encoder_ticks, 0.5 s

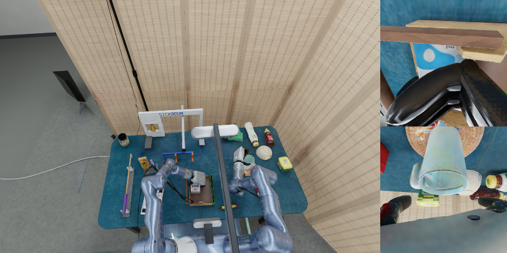R joints 78 -88 -3 -86 9 82 -93, 507 -318 149, 10 -67 -74, 99 16 -1, 88, tips -10 75 135, -22 149 146, -25 79 89, -39 79 74, -58 82 68. L joints -87 -96 18 -40 136 53 -48, 378 42 36, -25 28 -93, -4 -96 -28, 69, tips 6 81 134, 23 140 146, 24 77 86, 39 75 74, 56 75 66. Camera -57 62 1249, 62 -1 -79, -5 -100 -3
2933,1044,2015,1067,2148,2981,995,88,-10,75,135,-22,149,146,-25,79,89,-39,79,74,-58,82,68,1061,956,2254,1592,3598,2652,1502,69,6,81,134,23,140,146,24,77,86,39,75,74,56,75,66

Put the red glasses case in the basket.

2897,1182,1933,866,1993,2954,1047,88,-10,75,135,-22,148,146,-25,79,89,-39,79,74,-58,82,68,1027,1067,2248,1445,3577,2622,1525,65,6,82,134,23,140,146,24,77,86,39,75,74,56,75,66
